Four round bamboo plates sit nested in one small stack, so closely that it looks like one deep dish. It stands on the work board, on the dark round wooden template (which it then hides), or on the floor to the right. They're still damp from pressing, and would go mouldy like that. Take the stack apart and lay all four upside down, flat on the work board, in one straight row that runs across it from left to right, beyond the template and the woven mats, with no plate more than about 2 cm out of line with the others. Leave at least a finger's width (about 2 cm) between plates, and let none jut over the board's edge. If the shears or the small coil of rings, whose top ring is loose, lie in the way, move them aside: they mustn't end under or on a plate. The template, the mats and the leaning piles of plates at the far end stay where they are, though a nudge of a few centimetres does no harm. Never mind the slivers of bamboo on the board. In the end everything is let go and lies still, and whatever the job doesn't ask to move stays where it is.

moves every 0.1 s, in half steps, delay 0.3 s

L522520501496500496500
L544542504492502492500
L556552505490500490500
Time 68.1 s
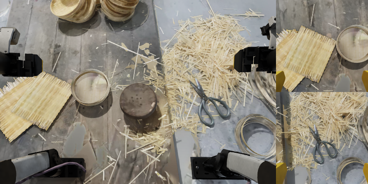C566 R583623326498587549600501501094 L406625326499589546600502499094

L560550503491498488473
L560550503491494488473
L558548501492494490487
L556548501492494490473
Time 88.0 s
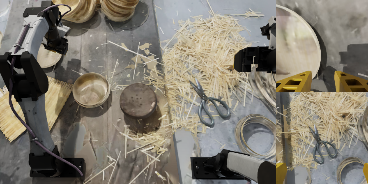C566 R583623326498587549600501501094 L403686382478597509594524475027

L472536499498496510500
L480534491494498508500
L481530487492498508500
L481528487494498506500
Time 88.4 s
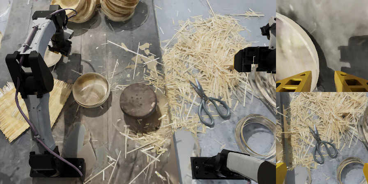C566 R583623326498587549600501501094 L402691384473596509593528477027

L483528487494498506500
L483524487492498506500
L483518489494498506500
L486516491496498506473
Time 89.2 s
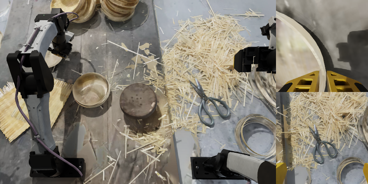C566 R583623326498587549600501501094 L399694383469595506592532477002

L500506496
L500492496
L500478496
L500450498
L500422506
L503428522510500500499
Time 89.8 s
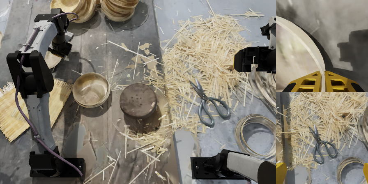C566 R583623326498587549600501501094 L399694382469595505592531477002

L505446528514502499499
L505472518510502500499
L505480512506502500499
L504480510
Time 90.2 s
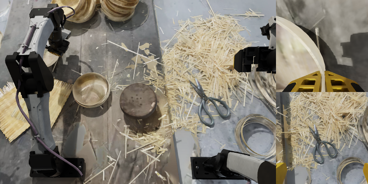C566 R583623326498587549600501501094 L399687381470595503593530477002

L504480510
L505482512506502500499
L504486508
L504492504
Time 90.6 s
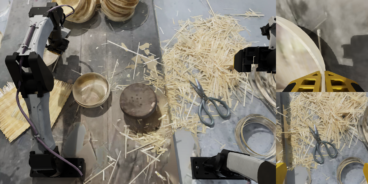C566 R583623326498587549600501501094 L399686382470595505593530477002

L504494502
L504494502
L504494502
L504496502
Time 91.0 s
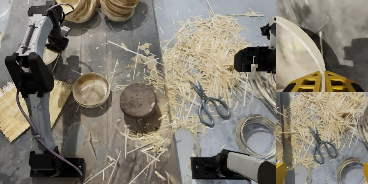C566 R583623326498587549600501501094 L399685382470595506593530478002

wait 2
L488478511514492495499
L477458523530484491499
L471452529539478484499
L461442522541472480499
L459444520541470478499
L465454518541470474499
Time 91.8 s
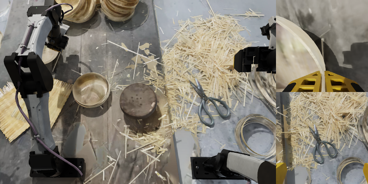C566 R583623326498587549600501501094 L396683387474595517595528486002

L469466515539470472499
L471470511537470470499
L468462507537470470499
L468452505539470470499
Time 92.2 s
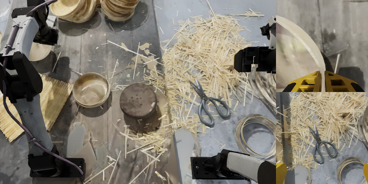C566 R583623326498587549600501501094 L389679393480592535598519506002

L466444504541470470499
L466440504541470470499
L464444502541470470499
L464448500539470470499
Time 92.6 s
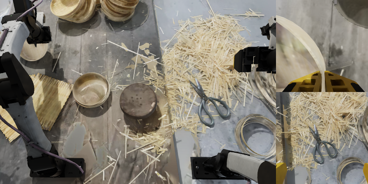C566 R583623326498587549600501501094 L383675396485585551597504523002

L464452496539470468499
L464454496539472468499
L464454494538472466499
L464456494538472466499
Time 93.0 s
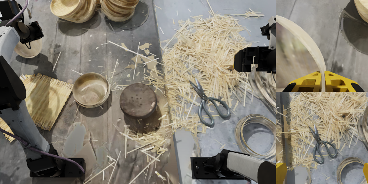C566 R583623326498587549600501501094 L377670398486575564593488535001

L462458492538472464499
L461460490536474464499
L461460488536474464499
L461460488538474464499
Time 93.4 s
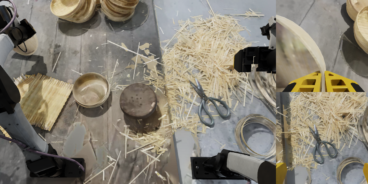C566 R583623326498587549600501501094 L369666400485562577584467543001

L461460488538476464499
L461462486538476464499
L459464484538478462499
L459472484538478462499
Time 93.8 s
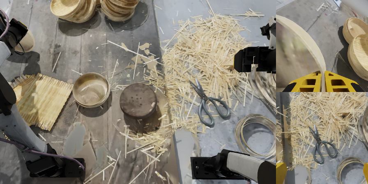C566 R583623326498587549600501501094 L361662402482545587570443544001

L459480482536478462499
L459492482534480460499
L459508482532480460499
L459522484532482460499
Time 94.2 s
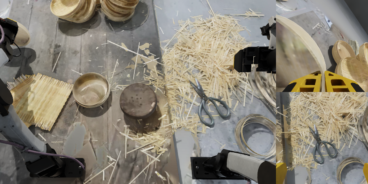C566 R583623326498587549600501501094 L354654402476525594556424535001

L459542484528482459499
L457552482526482457499
L457548480528480457499
L455544478530480459499
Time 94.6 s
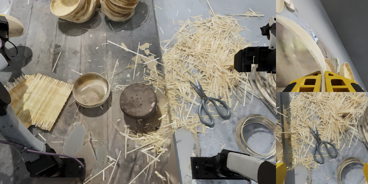C566 R583623326498587549600501501094 L349650402472509596544412521001

L457546476532480458499
L459552476532480458499
L463560476530482459499
L465562476532482458499
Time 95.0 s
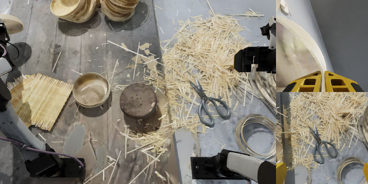C566 R583623326498587549600501501094 L343650401465491593526404501001

L473564479520486467499
L479562483507490476499
L487550487501494486499
L493538486502496492499
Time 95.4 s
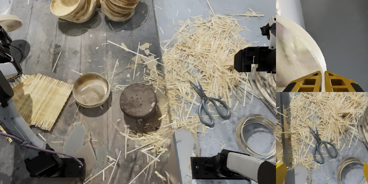C566 R583623326498587549600501501094 L340655399457483589513402487001

L493534488500496494499
L493538488498496494499
L495540488498496496499
L495542488
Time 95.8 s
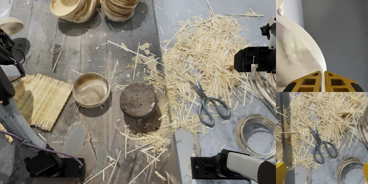C566 R583623326498587549600501501094 L339659399456483588509401486001

L495540488498496496499
L495532488498496496499
L495524488
L495522488
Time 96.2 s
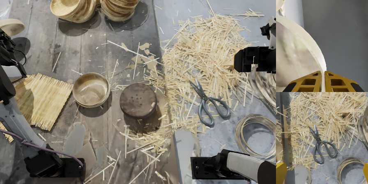C566 R583623326498587549600501501094 L339661399456483588508401485001

L496522490
L496524490
L496524490496498496499
L498522492
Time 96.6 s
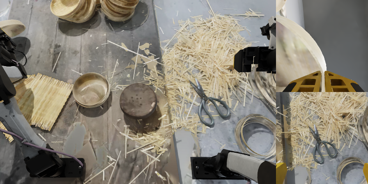C566 R583623326498587549600501501094 L339661398455483588508402485001

L498512494
L496504496
L496502496
hold
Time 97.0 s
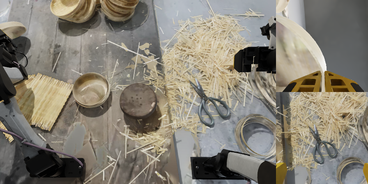C566 R583623326498587549600501501094 L339664398454485588507401486001

hold
hold
hold
L502498502500500500514
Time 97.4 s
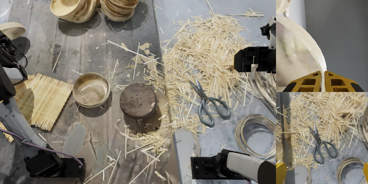C566 R583623326498587549600501501094 L338664397454485587507401487001

L502498502500500500510
L502498502500500500506
hold
hold
hold
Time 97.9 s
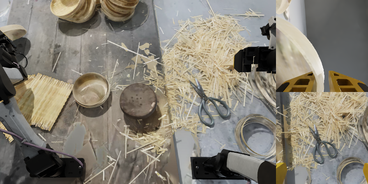C566 R583623326498587549600501501094 L338664397454485587507401487011

hold
L509514488
L519528471498500498500
L524540461494500496500
L526538459490500494500
L524524463488500493511
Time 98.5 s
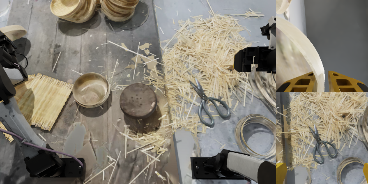C566 R583623326498587549600501501094 L340669394454487588506401488011

L522512465484500493510
L519506471477500489516
L513486479477500489512
L508470490475500489521
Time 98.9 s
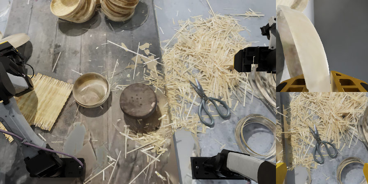C566 R583623326498587549600501501094 L344683386453504588498400503024

L504468496473500487515
L500468502471500487523
L496464510471500487516
L493476516469500487524
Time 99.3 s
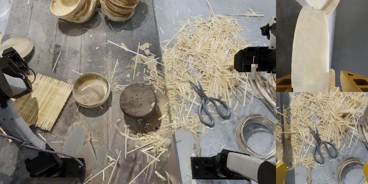C566 R583623326498587549600501501094 L346689383455527585486404523048

L493488518469500487517
L500494504469500487508
L508496490467500488500
L513494477467500486500
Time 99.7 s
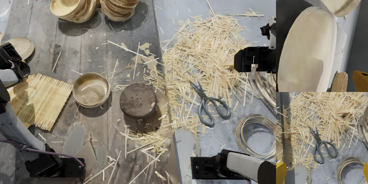C566 R583623326498587549600501501094 L345689384459551576474414544079

L515490475467502488500
L513472479469502487500
L509454486469504487500
L504422498471504489500
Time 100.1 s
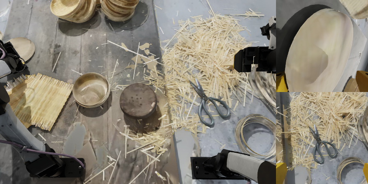C566 R583623326498587549600501501094 L347692378466572561463430562079

L495392514478504491500
L485402531494504500500
L485444529504504506500
L495488512500504504500
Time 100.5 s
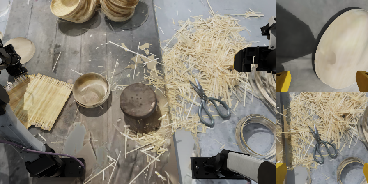C566 R583623326498587549600501501094 L350684374476587544456450575079

L498502506
L498496508
L498488510502504504500
L496486508502502504500
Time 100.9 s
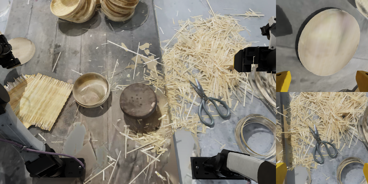C566 R583623326498587549600501501094 L349681376476587544456450575079

L496488506
L498490504
hold
hold
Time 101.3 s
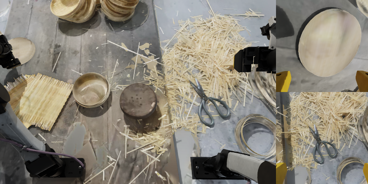C566 R583623326498587549600501501094 L348680377475586545457449575079

hold
L529492489496512502500
L555482477492524504500
L567478471492530504500
L574460464494534506500
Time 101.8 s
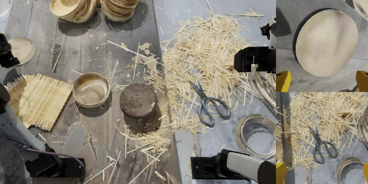C566 R583623326498587549600501501094 L348680377475586545458449575079

L576448462496536508500
L572452465498534506500
L576458464498536506500
L580464458496538504500
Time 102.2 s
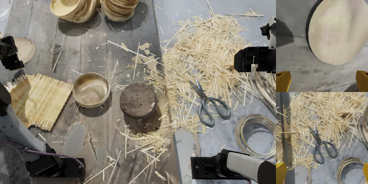C566 R583623326498587549600501501094 L359679372480589542472454584079

L576470458496536504500
L578466460498536504492
L582466456496538504492
L576470458496536504495
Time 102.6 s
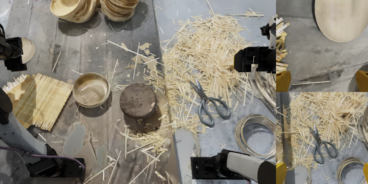C566 R583623326498587549600501501094 L371674367484589542492457590077

L576470458500538504492
L578474454498538504492
L572478455498534502500
L574476456500538504492
